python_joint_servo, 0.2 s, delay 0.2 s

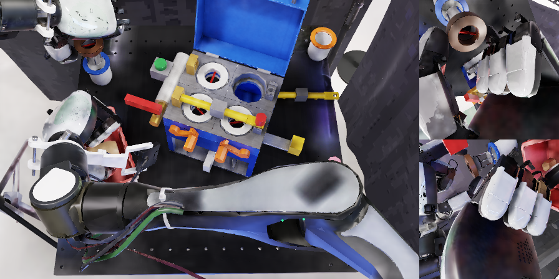R joints -16 -125 84 -74 -66 0, 418 164 46, -3 6 -100, -93 -36 1, 38, tips 32 101 72, 33 38 79, 25 75 6, 39 75 -6, 52 74 -22. L joints 10 -76 110 119 -47 -17, 592 191 116, -1 0 -100, 58 -81 -1, 48, tips 22 -104 71, 21 -31 74, 23 -72 9, 39 -70 -3, 56 -67 -12. Camera 149 -8 721, 40 -1 -92, 0 -100 1
right.servo_j([-0.279, -2.190, 1.471, -1.285, -1.153, -0.007])
right.gripper.move(0.038)
right.move_thumb(0.032, 0.101, 0.072)
right.move_index(0.033, 0.038, 0.079)
right.move_middle(0.025, 0.075, 0.006)
right.move_ring(0.039, 0.075, -0.006)
right.move_little(0.052, 0.074, -0.022)
left.servo_j([0.171, -1.329, 1.915, 2.084, -0.824, -0.303])
left.gripper.move(0.048)
left.move_thumb(0.022, -0.104, 0.071)
left.move_index(0.021, -0.031, 0.074)
left.move_middle(0.023, -0.072, 0.009)
left.move_ring(0.039, -0.070, -0.003)
left.move_little(0.056, -0.067, -0.012)

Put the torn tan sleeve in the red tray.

right.servo_j([-0.281, -2.191, 1.474, -1.285, -1.152, -0.006])
right.gripper.move(0.000)
right.move_thumb(0.032, 0.102, 0.073)
left.servo_j([0.179, -1.337, 1.934, 2.063, -0.841, -0.286])
left.gripper.move(0.000)
